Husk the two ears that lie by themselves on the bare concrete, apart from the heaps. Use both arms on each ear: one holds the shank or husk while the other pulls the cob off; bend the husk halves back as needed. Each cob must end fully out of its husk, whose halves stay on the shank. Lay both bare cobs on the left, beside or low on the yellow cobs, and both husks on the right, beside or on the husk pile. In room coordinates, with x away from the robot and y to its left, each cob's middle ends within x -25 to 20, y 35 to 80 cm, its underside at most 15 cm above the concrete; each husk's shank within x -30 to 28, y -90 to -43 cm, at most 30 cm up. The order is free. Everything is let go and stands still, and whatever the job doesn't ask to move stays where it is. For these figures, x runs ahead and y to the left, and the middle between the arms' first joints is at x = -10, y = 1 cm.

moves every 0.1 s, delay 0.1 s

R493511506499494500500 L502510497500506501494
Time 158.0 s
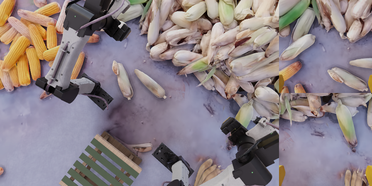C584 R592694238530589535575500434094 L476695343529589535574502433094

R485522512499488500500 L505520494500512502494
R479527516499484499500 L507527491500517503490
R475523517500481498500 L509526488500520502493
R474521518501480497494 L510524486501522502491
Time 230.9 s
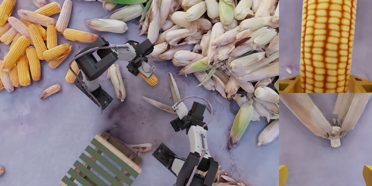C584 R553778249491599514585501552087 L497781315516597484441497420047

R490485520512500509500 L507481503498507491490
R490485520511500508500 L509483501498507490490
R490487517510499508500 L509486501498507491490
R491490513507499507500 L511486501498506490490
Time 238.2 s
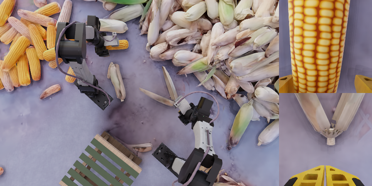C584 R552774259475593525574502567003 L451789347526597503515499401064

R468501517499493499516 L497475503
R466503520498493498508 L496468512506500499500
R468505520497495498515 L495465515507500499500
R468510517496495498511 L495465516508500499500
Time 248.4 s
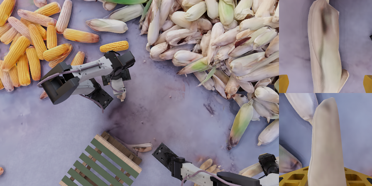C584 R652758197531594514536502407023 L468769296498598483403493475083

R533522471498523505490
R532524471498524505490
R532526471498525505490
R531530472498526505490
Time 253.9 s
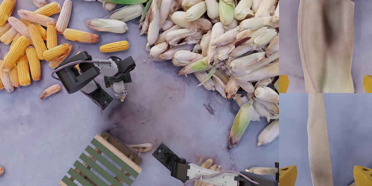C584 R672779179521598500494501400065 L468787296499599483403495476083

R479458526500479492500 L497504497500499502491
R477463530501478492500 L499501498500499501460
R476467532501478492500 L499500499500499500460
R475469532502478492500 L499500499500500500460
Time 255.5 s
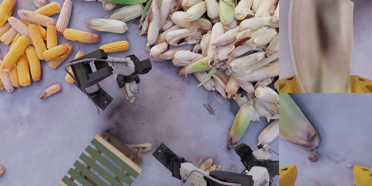C584 R625769206516597518560505420065 L483780293484596477409476467052

R472483530504482493500 L550496495496486508490
R472484530504482493500 L550496495495486508490
R472485530504483493500 L550496494495486508490
R471486530504483493500 L550496494495486508490
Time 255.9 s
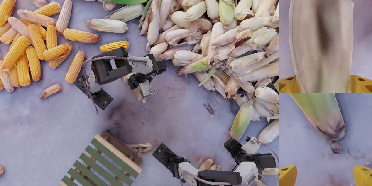C584 R613768214514597521572505431065 L497780291475592470417464457052

R470487530504484493500 L550497493495486508490
R470488529504484493500 L541508495496489505490
R470489529504484494500 L531519496497491502490
R470490529504483495500 L517520497498495501490
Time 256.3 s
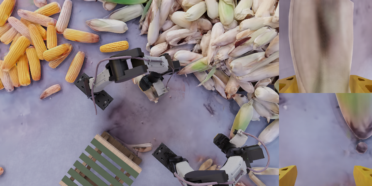C584 R601768221511597523581504442065 L509784290471589464426455450052

R470491529505482495500 L512517498498497500490
R469492529505481495500 L511506499
R468492529505480495500 L511504499
R468493529505479495500 L510504499
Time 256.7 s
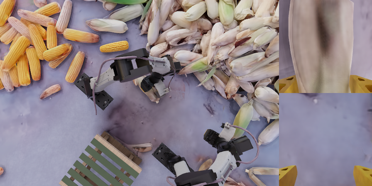C584 R590769228507596525591505458065 L509787290470588463427454449052

R468493529506479496500 L510504499
R467494529506479496500 L508503498498499499524
R466494529506479496500 L506501497498499499524
R466494529506480497500 L506502497499499498519
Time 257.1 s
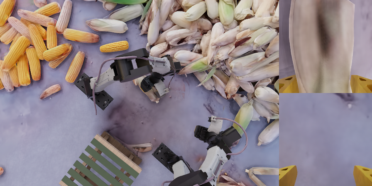C584 R578769235502596527598504479065 L509788289471588462428454449074

R466495528506481497500 L506500498
R466495528506481497500 L508487505
R465496528506482498500 L510474511
R465496528506484498500 L510466520501500496494
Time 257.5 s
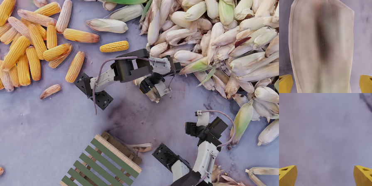C584 R566770242496596528600504501065 L508786288468586461430451449074

R465497527505484499500 L513463528504500489494
R465498525504485499500 L502465536507500485484
R465500524503485500500 L491469539510501482487
R465500524503486499500 L478477539510502484483
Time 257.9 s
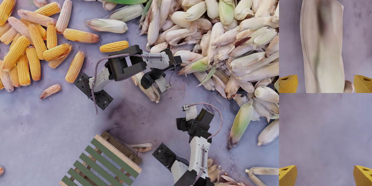C584 R554771249490595528598503521065 L509777296480591464425462445056

R466500526504486499500 L473482539510503486489
R467498529504486499500 L472486539511503485471
R468497530504486499500 L473487539513504483476
R480492527506492499500 L481490528510504488489
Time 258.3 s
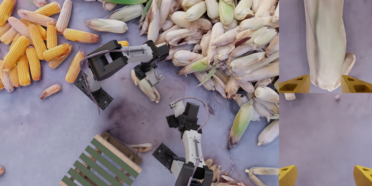C584 R542775254485596524592505538065 L500773306496596473421481441022

R482490528507492499500 L482491526509504490479
R481491527506492499500 L483495525508504490479
R479492529506491499500 L481494527508503490495
R486491524507494499500 L488493520507503493500
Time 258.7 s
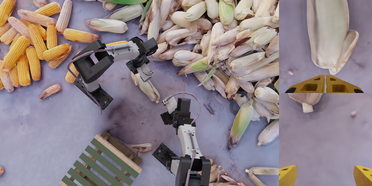C584 R536776258483596522588505547065 L494772312507598480420494441000

R488490523507495499500 L494494513505503496500
R488490522506495499500 L497496509504503498500
R488490522506495499500 L498496508503502499500
R489490521506496500500 L498496509503501499500
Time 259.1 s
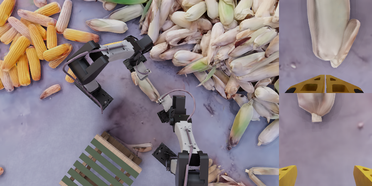C584 R532776260482596522586505552065 L493772313509598481418497443000

R490490521506496500500 L498495509503500499500
R490490521507496500500 L499496507
R489490521507496500500 L500497504
R489490520506496500500 L500498503
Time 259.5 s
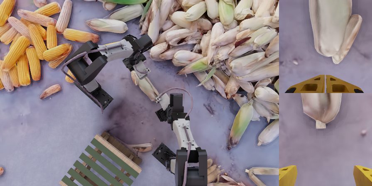C584 R530777262481596522584504554065 L493771315510598483418499443000

R492489519506497500500 L500499502
R494489517506498500500 L501499502
R496489516506498500500 L502499501
R496489516506498500500
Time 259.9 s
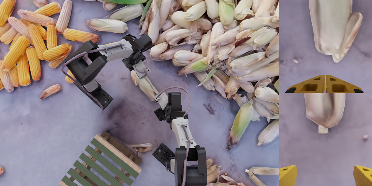C584 R529777262481596521583504555065 L493771315510598484418499443000

R496489516506499500500
R496489516506499500500
R497491512505499500500 L502499501
R498493508504499500500
R499495504
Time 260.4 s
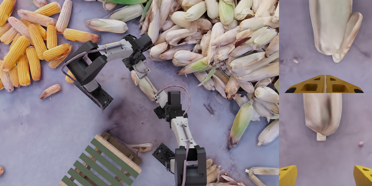C584 R528775265480595524582503556065 L493771315510598484418499443000

R499496503
R500496503
R500496502
R500496502
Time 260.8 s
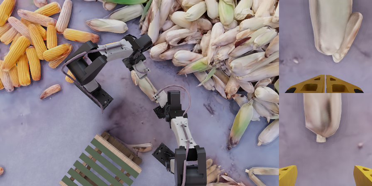C584 R528775266480595525582502557065 L493771315510598484418499443000

R500497501
hold
hold
hold
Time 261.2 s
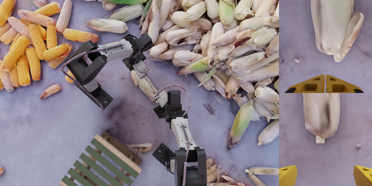C584 R528774266480594526582501557065 L493771316510598484418499443000

hold
R496506502504500493500
R491512505509500487500
R490519501511500482494
R495528490508503479494
R501532489507506477494
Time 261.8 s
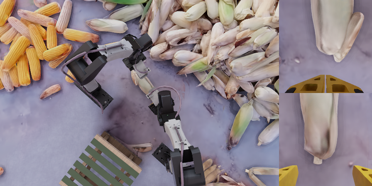C584 R521774273490589545577479560060 L493771316510598484418499443000

R506534488505507477500
R512530486501508482500
R517526487499507486500
R517524489498506490500
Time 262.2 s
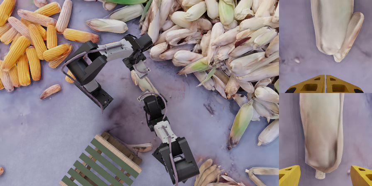C584 R518779275505584554573461555058 L493771316510598484418499443000

R514525489496505492500
R512524486495504494500
R511522487495503496500
R510520489496503497500
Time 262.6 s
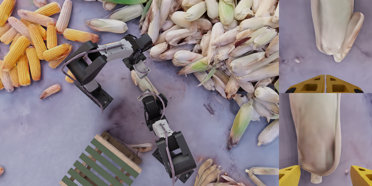C584 R520782276509583555573457553058 L493771316510598484418499443000

R511523488495502497500
R512524488494502497500
R512522486494502497500
R512518486494502497500
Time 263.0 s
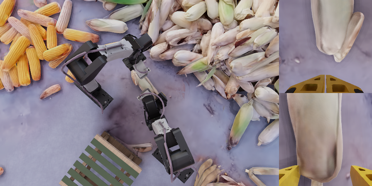C584 R519784276509583555573456553058 L493771316510598484418499443000

R511517486494502497500
R511517486494502497500
R511516486494502497500
R511516486494502497492
R510514488495502497492
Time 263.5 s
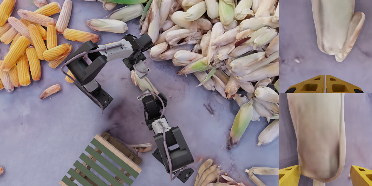C584 R520786275510584553572457554054 L493771316510598484418499443000

R507508492497501498500
R504503496
R502501499
R501500500
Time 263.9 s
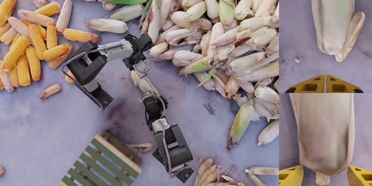C584 R522788273512585551572457554050 L493771316510598484418499443000

R500500500500500500460
R500500500500500500460
R500500500500500500471
R500500500500500500472
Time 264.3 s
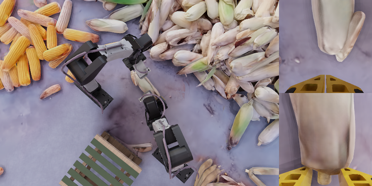C584 R522788273512585551572457554029 L493771316510598484418499443000

R500500500500500500472
R500500500500500500472
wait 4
R500500500500500500520
R500500500500500500520
R500500500500500500517
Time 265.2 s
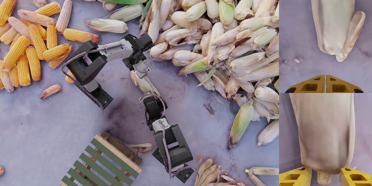C584 R522788273512585551572457554047 L493771316510598484418499443000

hold
hold
hold
R498500502
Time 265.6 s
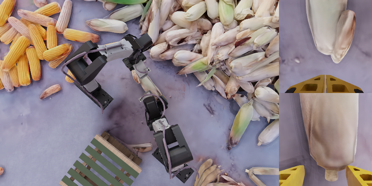C584 R522788273512585551572457554047 L493771316510598484418499443000

R497500504
R497500504
R497499505
R497498506501500501460
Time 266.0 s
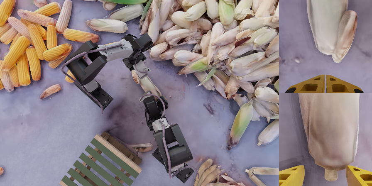C584 R522789272513586550572457554047 L493771316510598484418499443000

R497498506501500501460
R494499504500499502473
R492500504500498503477
R493499504500499503477
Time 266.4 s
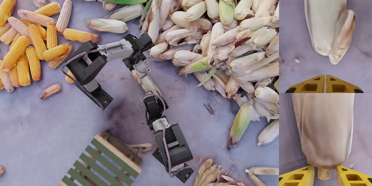C584 R524788273516585551572455553024 L493771316510598484418499443000

R493500504500499502477
R494499505497499507490 L500503500
R495498505494499512490 L501506501
R494498506490498518490 L501508501
R495498506488498522490 L500511501
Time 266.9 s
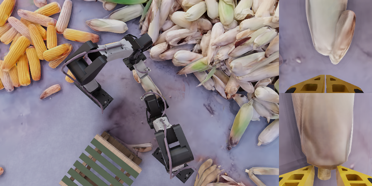C584 R524788274511588545575463554024 L494771316511598485418500443000

R495499506488498524490 L500512501
R494500506488498525490 L500512501
R494500506487497525490 L500512501
R494500505487497525490 L500512501
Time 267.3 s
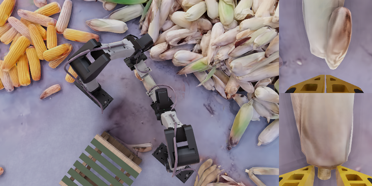C584 R526788275491595531582490556024 L495774317511598485418500443000

R492500504493497519490 L499509500
R491501504494496517490 L499508500499499501500
R493501504493497516490 L499509501
R492501504495497514490 L498509501
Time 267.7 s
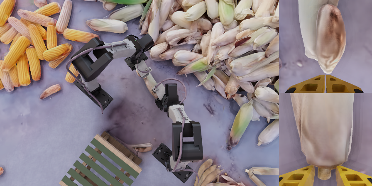C584 R527788275475595521583510555024 L496776318511598485418501443000

R492502503497497512490 L498510500
R491502503497496510490 L499510501
R491502502498496509490 L498509501
R491502502500496507490 L497506500
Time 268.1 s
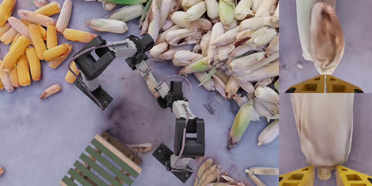C584 R527788276468593516582519554024 L496778318511598484418500443000

R490502502501497505490 L497504500
R490501502501497504490 L497503500
R490501501501497504490 L497504500
R490501501501497504490 L497504500
R490501502501497504490 L497503500
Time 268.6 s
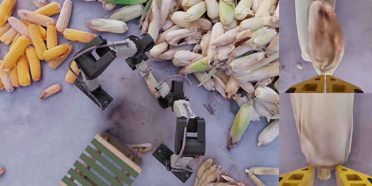C584 R527788276467593516582520554024 L496778318511598484418500443000

R490501501501497504490 L497503499
R490501501501497504490 L498502499
R490501501501497504490 L498501499
R490501501501497504490 L498501499
R490501501501497504490
R490501501501497504490
R490501501501497504490 L499501499
R490501501501497504490
R490501501501497504490
R490501501501497504490
R490501501501497504490
R490501501500497504490
R495501501500498502533
